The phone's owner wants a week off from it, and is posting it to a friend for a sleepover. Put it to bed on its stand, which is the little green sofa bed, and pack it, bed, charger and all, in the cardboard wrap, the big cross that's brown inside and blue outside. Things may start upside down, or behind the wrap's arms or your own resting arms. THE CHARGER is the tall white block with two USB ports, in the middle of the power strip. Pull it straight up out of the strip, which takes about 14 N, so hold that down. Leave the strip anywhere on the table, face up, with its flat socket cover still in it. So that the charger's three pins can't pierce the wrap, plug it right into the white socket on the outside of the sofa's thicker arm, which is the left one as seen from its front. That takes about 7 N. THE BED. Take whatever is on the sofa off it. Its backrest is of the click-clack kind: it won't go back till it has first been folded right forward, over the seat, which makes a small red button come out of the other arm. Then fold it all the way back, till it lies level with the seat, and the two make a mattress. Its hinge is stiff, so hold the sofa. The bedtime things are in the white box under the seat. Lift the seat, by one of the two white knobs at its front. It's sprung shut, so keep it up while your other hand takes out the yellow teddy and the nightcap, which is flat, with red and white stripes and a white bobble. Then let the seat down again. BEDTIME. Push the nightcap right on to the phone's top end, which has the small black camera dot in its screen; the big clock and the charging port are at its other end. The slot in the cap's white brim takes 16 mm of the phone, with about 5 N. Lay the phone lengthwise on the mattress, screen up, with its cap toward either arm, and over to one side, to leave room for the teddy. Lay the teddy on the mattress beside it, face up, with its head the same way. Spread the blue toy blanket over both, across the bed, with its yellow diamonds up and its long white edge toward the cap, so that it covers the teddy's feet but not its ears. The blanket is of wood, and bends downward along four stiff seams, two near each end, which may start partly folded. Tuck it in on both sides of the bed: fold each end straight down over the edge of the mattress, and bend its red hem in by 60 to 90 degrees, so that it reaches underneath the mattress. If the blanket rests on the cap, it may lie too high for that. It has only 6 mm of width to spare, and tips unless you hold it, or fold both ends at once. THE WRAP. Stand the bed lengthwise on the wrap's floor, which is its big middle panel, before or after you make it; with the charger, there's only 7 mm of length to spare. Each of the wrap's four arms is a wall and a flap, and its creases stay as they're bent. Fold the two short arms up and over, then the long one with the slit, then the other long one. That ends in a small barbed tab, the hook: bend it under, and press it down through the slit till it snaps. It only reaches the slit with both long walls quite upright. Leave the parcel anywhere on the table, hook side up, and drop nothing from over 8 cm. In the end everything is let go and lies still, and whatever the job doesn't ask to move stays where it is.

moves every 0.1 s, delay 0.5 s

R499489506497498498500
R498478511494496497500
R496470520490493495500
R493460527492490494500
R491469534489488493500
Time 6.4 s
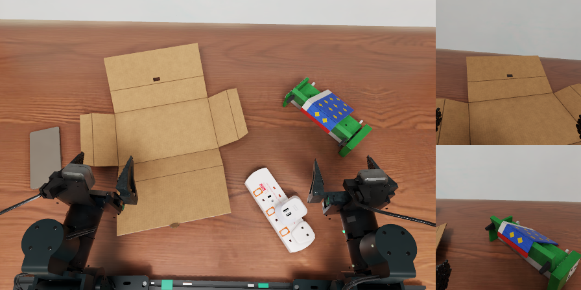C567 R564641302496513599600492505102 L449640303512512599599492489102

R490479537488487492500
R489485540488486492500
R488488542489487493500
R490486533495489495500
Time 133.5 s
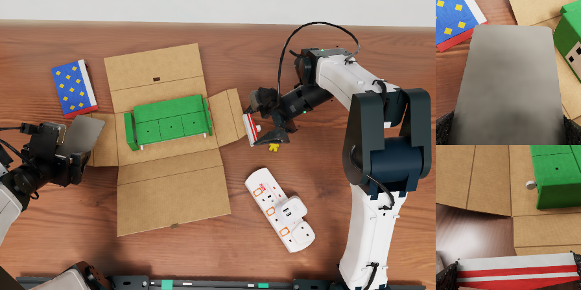C567 R523667332425563480477503597083 L423665317521569569596501470078

R490486494 L544477509506521499490
R491486494 L541480508505519498490
R491486494 L543481507505520497490
R490486494 L545482507504521497490
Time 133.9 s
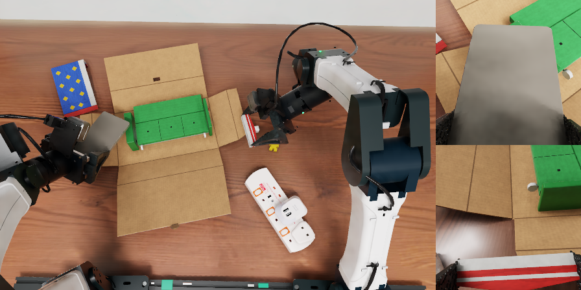C567 R522667332425563480477503597083 L435662318533569564588501453078

R490486494 L540482506504519497490
R490486493 L541483506505520497490
R490486493 L544484506505522497490
R491486494 L538485504504519496490
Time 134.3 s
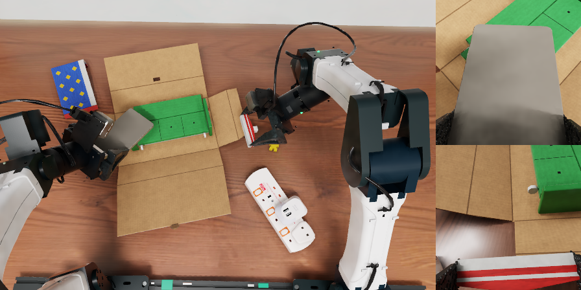C567 R521667332425563480477503597083 L447660320543570557579502438078

R491486494500500503490 L538486504504520496490
R490486494500500503490 L541487504504523496490
R489486495501500503490 L545491505504527495490
R489486495501500503490 L543493504504527495490
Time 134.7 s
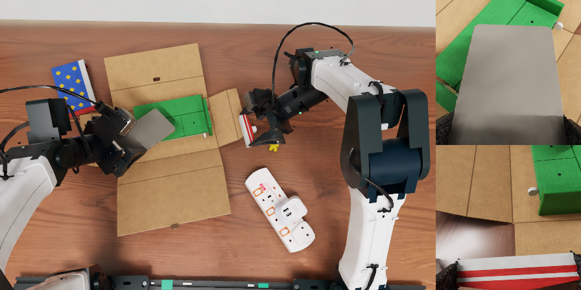C567 R520667331425563480477503597083 L459660321553571547565501424078

R490486495501500503490 L531491503505520495490
R492487495 L528489503506517494490
R492488496 L526489503505515494490
R492488496 L527490503504514494490
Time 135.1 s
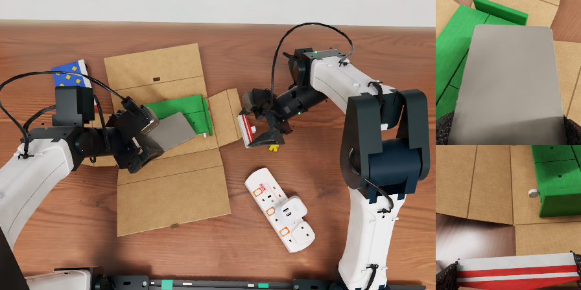C567 R520667331425563480477503597083 L470661321560572533549499413078

R492488496 L525491502503512494490
R492488496 L519488501503509494490
R493489497501500502490 L517486502503507494490
R493489498 L517486502503505494490
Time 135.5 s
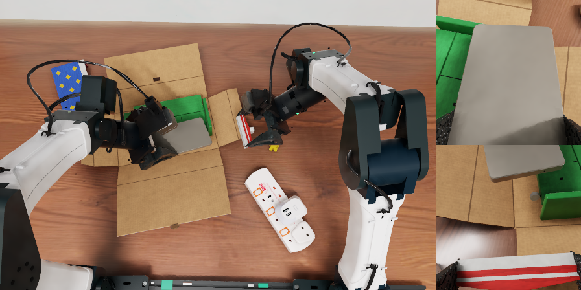C567 R519667331425562479477504597083 L477663322564573523534500406078

R493490498 L518486503503505494490
R494491500502500501490 L517487504502504494490
R494491500 L516488505502502494490
R494491500 L515487505502502494490
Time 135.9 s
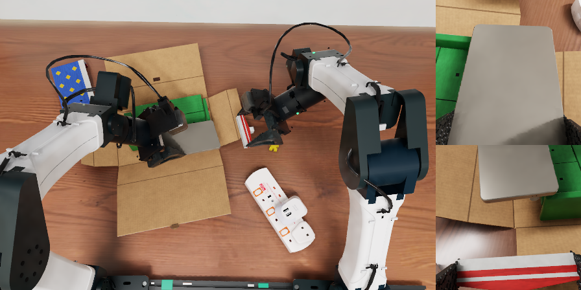C567 R519667331425562479477504597083 L481665323565573519527501404078

R494491500 L512487503501502494490
R494491500 L509488502501502495490
R494491500 L508487502501502495490
R494491500 L508486502502502495490
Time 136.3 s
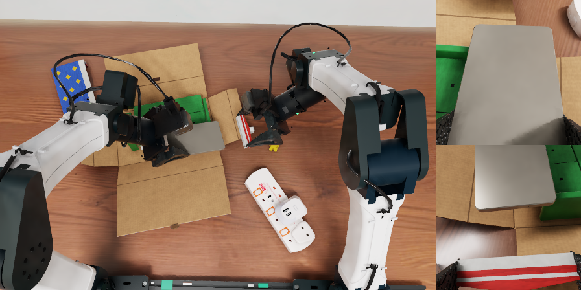C567 R519667331425562479477504597083 L484665323566573518525502403078

R495492500 L509486502502502495490
R496492500 L508486502502502495490
R498492500 L508486502502502495490
R499493500 L508487502502502495490
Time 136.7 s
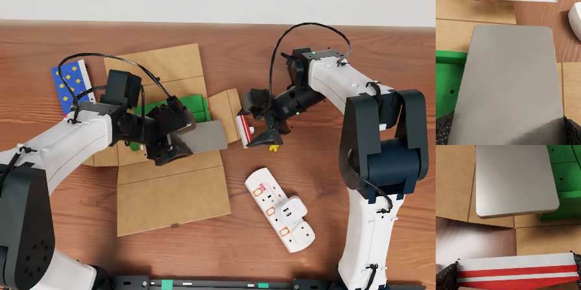C567 R519667331425562479477504597083 L485665323567572518525501403078

R499493500 L508486502502502495490
R498493500 L508487502502502495490
R499493500 L508487502502502495490
R499493500 L508486502502502495490
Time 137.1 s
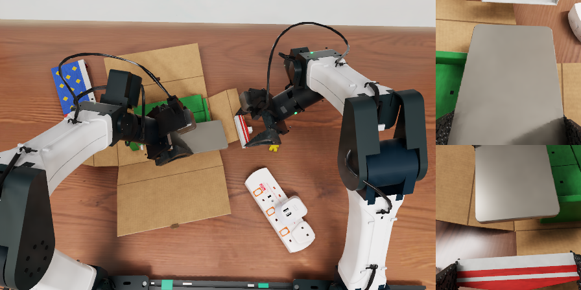C567 R518666331425562479477504597083 L485665323567572518525501403078

R498494500 L508487502502502495490
R498494500 L508487502502502495490
R499493500 L508486502502502495490
R499493500 L508487502502502495490
R499493500 L508487502502502495490
R499494500 L508487502502502495490
R498494500 L508487502502502495490
R499494500 L508486502502502495490
R499493500 L507487502502502495490
R499493500 L506489501502502496490
R499494500 L505490500501502496490
R498494500 L505491500501502496490
R499494500 L505491500501502496490
R499493500 L504492499501502497490
